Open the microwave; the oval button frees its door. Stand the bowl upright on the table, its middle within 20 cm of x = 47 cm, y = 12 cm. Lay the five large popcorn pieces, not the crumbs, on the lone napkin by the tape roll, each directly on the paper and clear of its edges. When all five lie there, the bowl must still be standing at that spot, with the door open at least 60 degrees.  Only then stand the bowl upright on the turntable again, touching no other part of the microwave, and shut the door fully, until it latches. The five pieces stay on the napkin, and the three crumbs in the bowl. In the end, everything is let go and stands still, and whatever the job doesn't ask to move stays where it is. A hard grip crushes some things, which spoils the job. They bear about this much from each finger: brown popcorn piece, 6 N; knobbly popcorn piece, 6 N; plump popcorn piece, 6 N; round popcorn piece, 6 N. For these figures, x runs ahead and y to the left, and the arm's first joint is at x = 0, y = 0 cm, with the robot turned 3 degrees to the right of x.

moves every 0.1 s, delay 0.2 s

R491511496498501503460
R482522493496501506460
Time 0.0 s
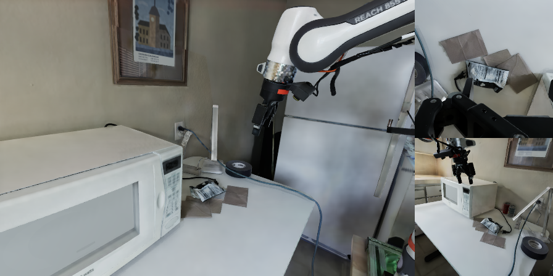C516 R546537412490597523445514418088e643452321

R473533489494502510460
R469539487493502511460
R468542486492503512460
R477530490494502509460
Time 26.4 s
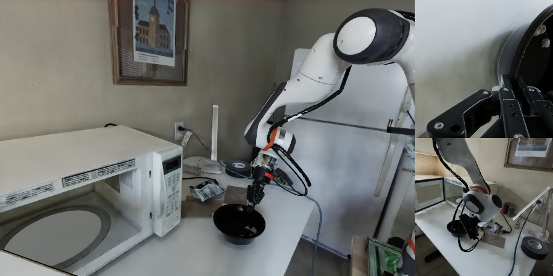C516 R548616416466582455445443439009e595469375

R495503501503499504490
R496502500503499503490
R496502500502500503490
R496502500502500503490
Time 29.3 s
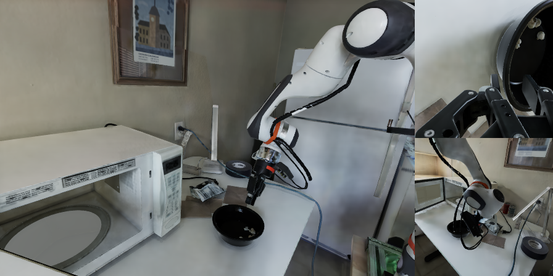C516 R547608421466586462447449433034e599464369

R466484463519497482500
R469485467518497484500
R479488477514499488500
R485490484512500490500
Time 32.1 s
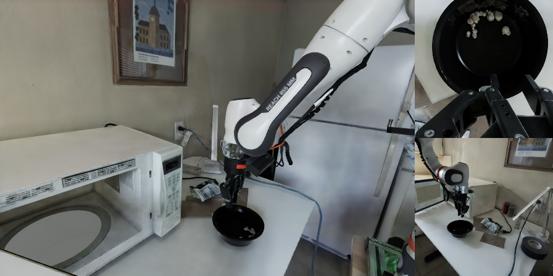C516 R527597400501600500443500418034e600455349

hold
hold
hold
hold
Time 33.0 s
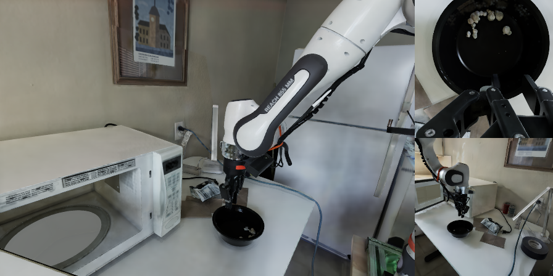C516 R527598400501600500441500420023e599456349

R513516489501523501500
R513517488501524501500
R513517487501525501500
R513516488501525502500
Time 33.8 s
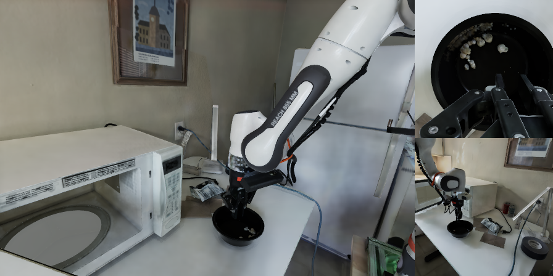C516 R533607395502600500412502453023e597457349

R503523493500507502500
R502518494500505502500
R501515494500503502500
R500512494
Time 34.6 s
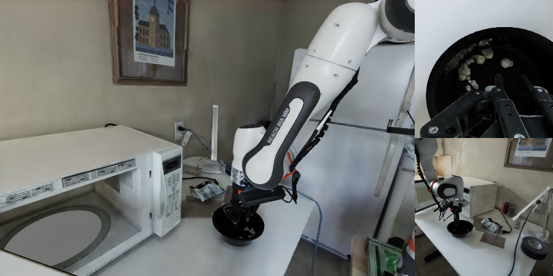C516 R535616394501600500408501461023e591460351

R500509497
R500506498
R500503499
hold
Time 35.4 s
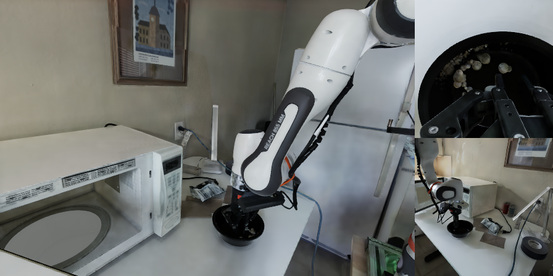C516 R534619393500600500407500462023e588462352

R502500498
hold
hold
hold
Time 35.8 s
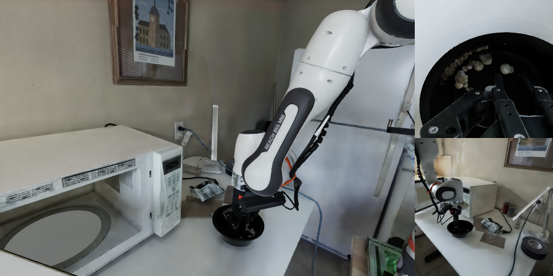C516 R535619393500600500407500462023e588462352

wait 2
R500501500
R500504500
R500507499
R500509499
R501512500
R501513501
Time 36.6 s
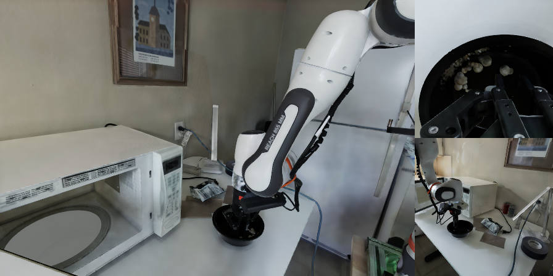C516 R535620392499600500407499462023e588462353

R501514501
R500514501
R499513501
R499513501
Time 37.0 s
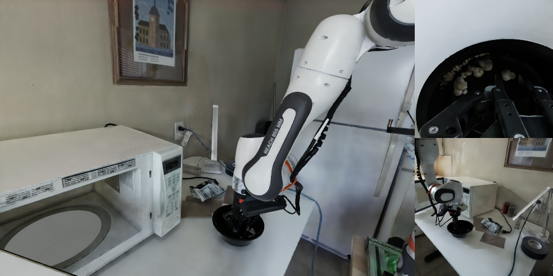C516 R536622392499600500407499462023e586463353

R498510502
R498508502
R497506503
R497504503
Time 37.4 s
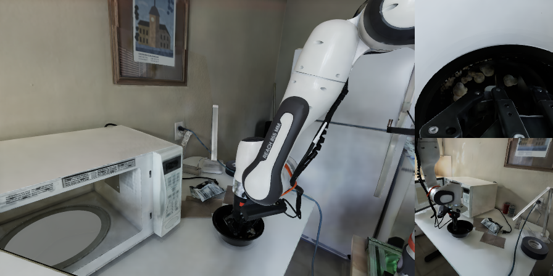C516 R536625391500600500407500462023e585464354

R497504503
R497504503
R497504503
R497503502
R498502502
R499502500
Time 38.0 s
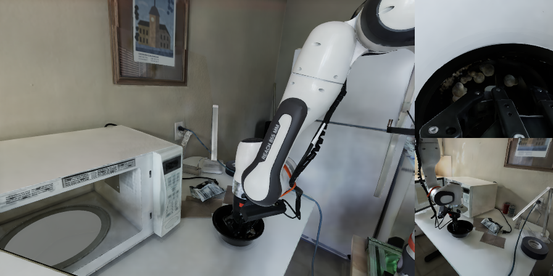C516 R536625392500600500407500462023e584465355

hold
R501502499
R501502499
R501500499
R501498499
R501498499
R501498499
R501498499500500499493
R501498499500500499493
R501498499500500499494
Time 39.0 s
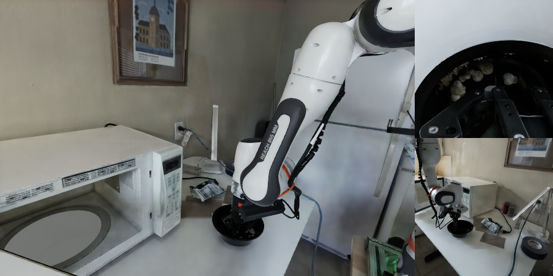C516 R535625392499600500407499462022e584465355

R502498499
R502498499
R501498499
R501498499
R501498499
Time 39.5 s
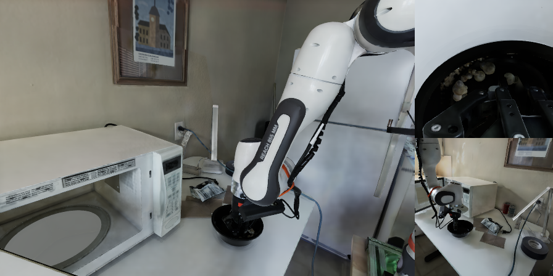C516 R535625392500600500407500462017e584465355

R501498499
R501498500
R500490500
R500482500
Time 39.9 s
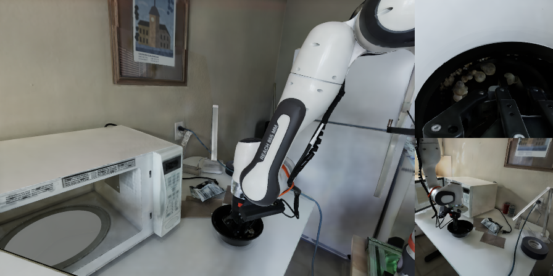C516 R535625392500600500408500462017e584465354

R500470500
R499460501
R499450501
R500444500
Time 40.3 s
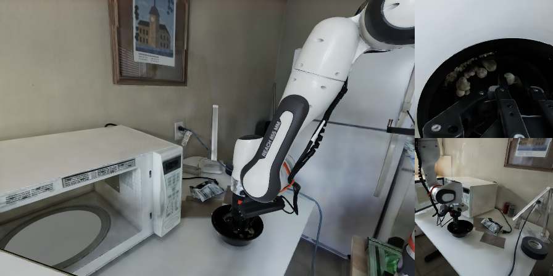C516 R535621393502600500408502462017e588462352

R502457498
R503472496
R504487494
R504496495
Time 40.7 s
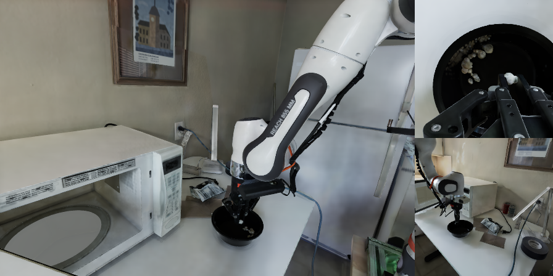C516 R534608395501600500408501462017e596457349

R503499496
R501499498
R499498499
R498497501
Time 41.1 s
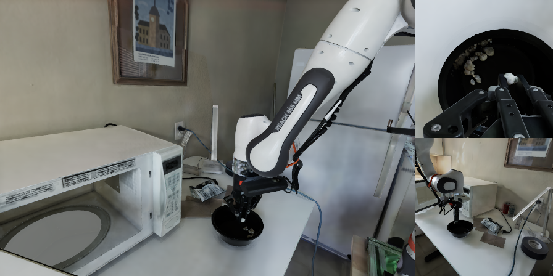C516 R536608393502600500407501462017e598456348

R498498501
R499499501
hold
hold
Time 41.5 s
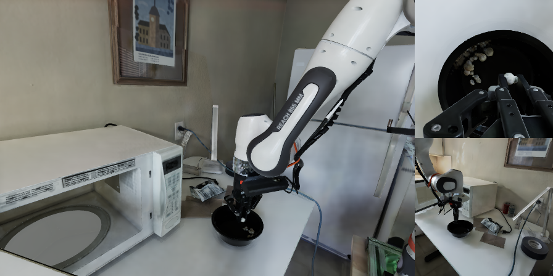C516 R535607393500600500407500462017e599456348

hold
hold
hold
R500500516500498500500
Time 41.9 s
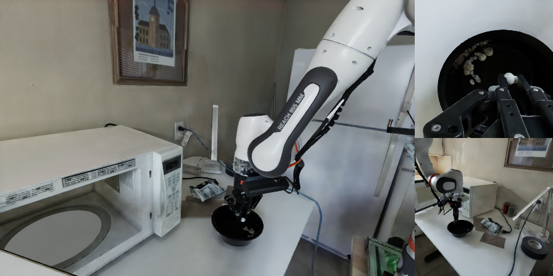C516 R535607393500600500407500462017e599456348

R501500531500497500500
R501500530500497500500
R501502539499496499500
R501504543499494499500
R500506549498493498500
R500507539498495498500
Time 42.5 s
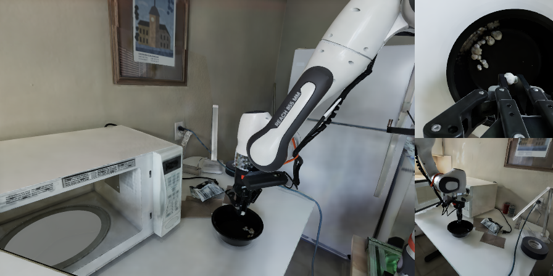C516 R536605403499600502408500460017e599456350

R499508540497495498500
R498508541497494498500
R498508547497493499500
R497508538497494499500
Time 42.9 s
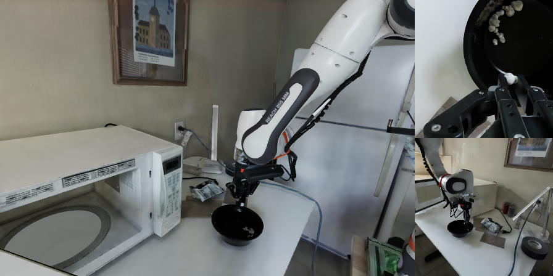C516 R537605415499600503410500456017e597458354

R498510540496494499500
R497511541496494499500
R496512546496494499500
R495511537496495499500
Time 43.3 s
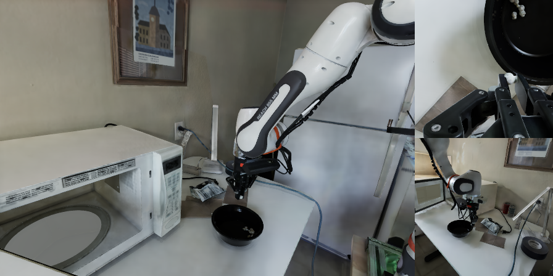C516 R538605427499600503412501452017e594461359

R495513538496494499500
R494514539496493500500
R494515544496493500500
R494514535496494500500
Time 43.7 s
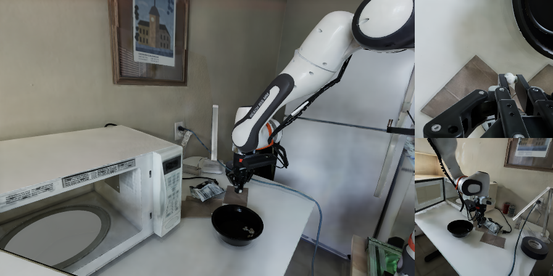C516 R539606439500600503414502449017e591465364

R494515537496494500500
R493516539496494501500
R493516544496493501500
R493515536496494501500
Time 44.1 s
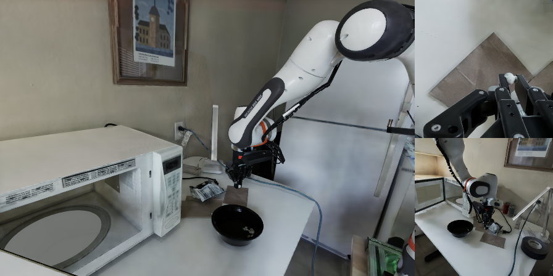C516 R540607450501600504416503445017e589469370

R494516537496494501500
R493517539495494501500
R492517544495493501500
R492516535496494501500
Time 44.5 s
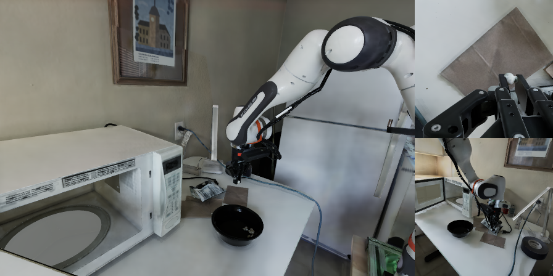C516 R541608462502600504419503442017e587474376

R492525534496494502500
R491534532496494502500
R491533525495495502500
R491538518495496502500
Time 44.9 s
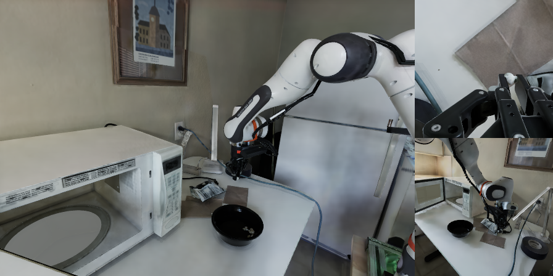C516 R541610473502600504421504439017e586480382

R490542511495496502500
R490537505495497502500
R490530502496497503500
R490522501497498503500
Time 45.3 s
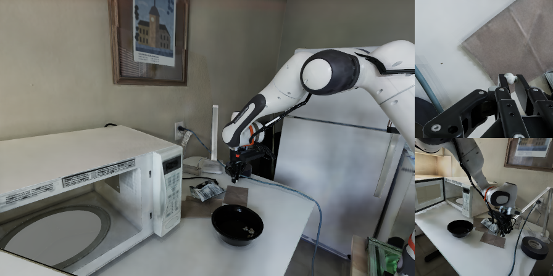C516 R542618478503600503422504437017e584487387

R490516501497498503500
R491512501497498503506
R491512500497498503506
R492512499497498503505
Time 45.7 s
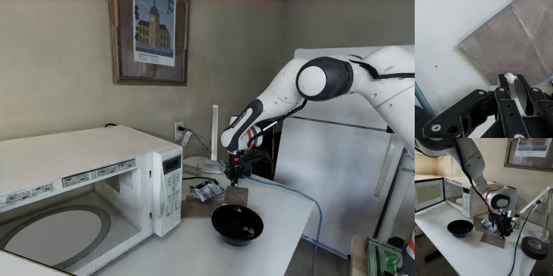C516 R541621478503600502423504437017e583490388

R493512499497498503500
R494511499497498503500
R497508500
R498504500
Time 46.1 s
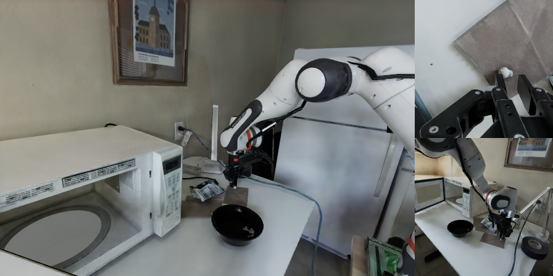C516 R540623478501600501423501436023e583491389

R499501498
R499499498
R500498498
R501486499
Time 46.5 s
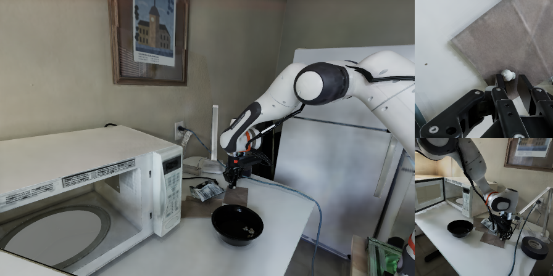C516 R539625478500600500424499435023e583493390

R501474499
R501457492501500499492
R503442484502499498492
R504449468504498496494
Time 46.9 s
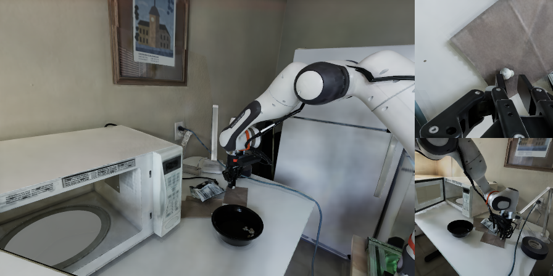C516 R538621479499600499424499435021e583490389

R507462453505496493500
R509477441506496492500
R511489450505498493500
R511493451506498494500
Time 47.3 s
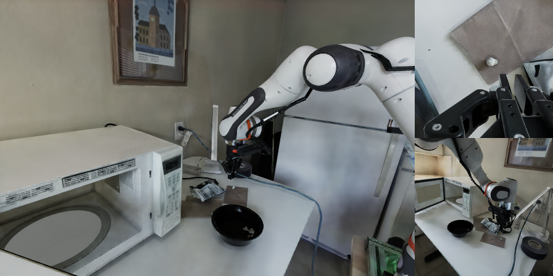C516 R536609471501600502427502431014e585482382

R513494453507498495500
R513493450509497494500
R511492458508498496500
R509491455508498496500
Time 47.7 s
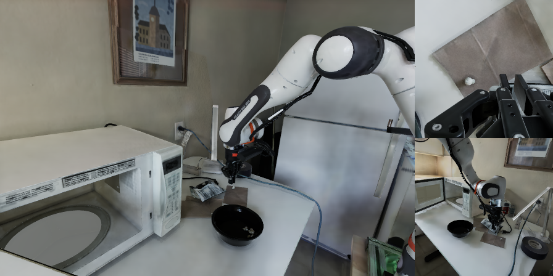C516 R536610459507600506431509428014e584475374

R508490453508498496500
R509490450508497496500
R508490458507498498500
R507490456507497498500
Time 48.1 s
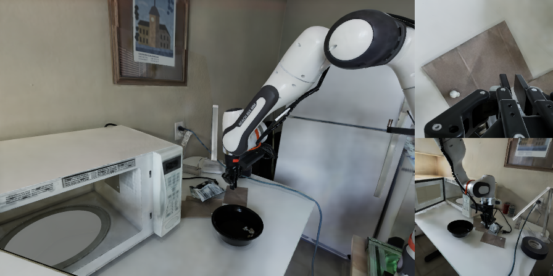C516 R536609447512599511435516426014e584470367

R508490455507497498500
R507491450508497497500
R506492457506498498500
R505492455506497499500
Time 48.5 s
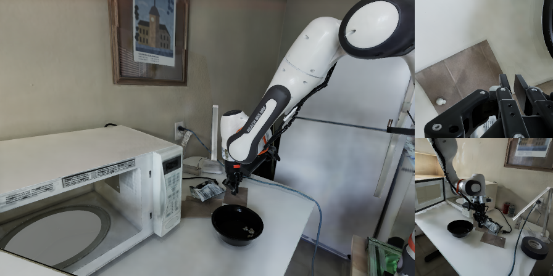C516 R536609435515597517439523424014e585466360

R505491455507497499500
R505491451508496498500
R504492458506497500500
R503492455505497500500
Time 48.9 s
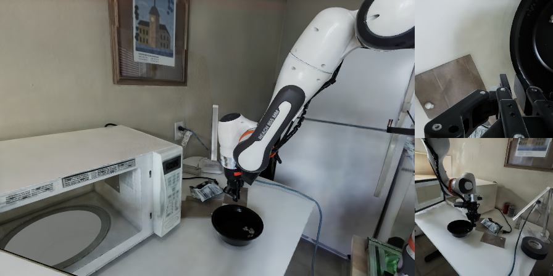C516 R536608423519595523443530423014e586463354

R505492455505497499500
R506492451506496498500
R506492459505497499500
R508498460505497499500
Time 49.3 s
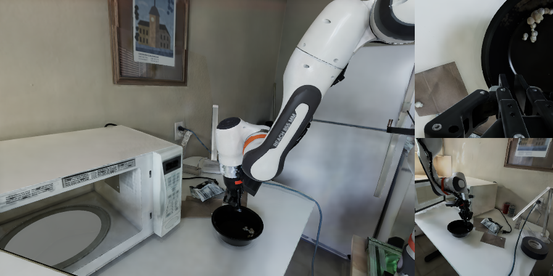C516 R535608411521594528448535422014e588461349

R511503464505498499500
R512503473505499499500
R513509484503500500500
R512512494
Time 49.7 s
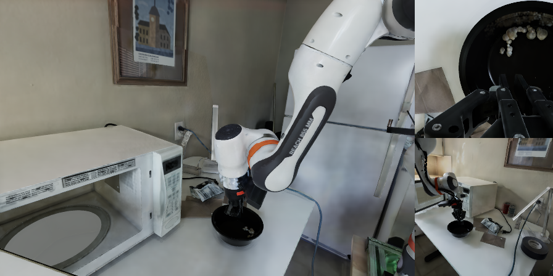C516 R536610401522592533452539421014e588460345

R512515501
R509514502
R507514502
R505513502
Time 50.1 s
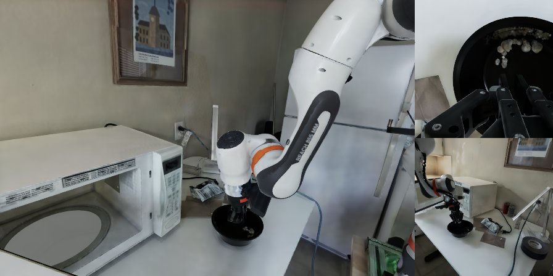C516 R539613400523591533453541422014e587461345

R505512502
R504511502
R504510503
R503510503
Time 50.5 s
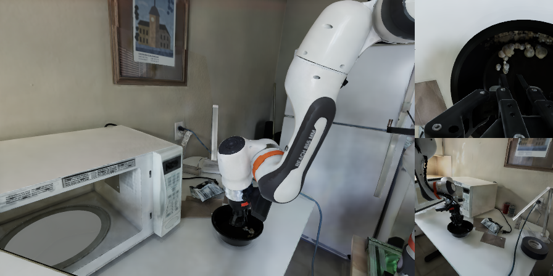C516 R540616401524591533453541422014e584463345

R503509503
R502506502
R501503501
R500501500502500502500
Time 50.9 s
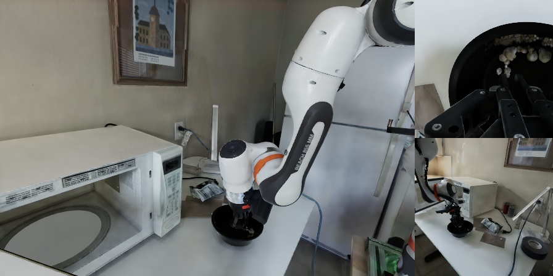C516 R541619402524591533453541422014e582464346

R499500500502500503500
R499500500502500503500
R499502501502500503500
R501505501
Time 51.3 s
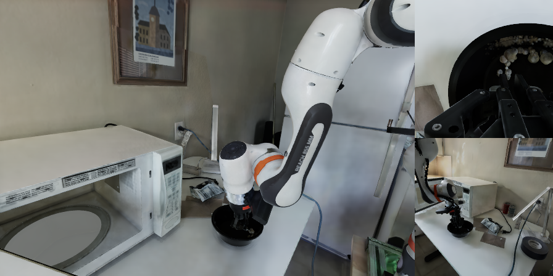C516 R541619402523591534453541422014e582464346

R503508500
R504509500
R504509500
R504509501
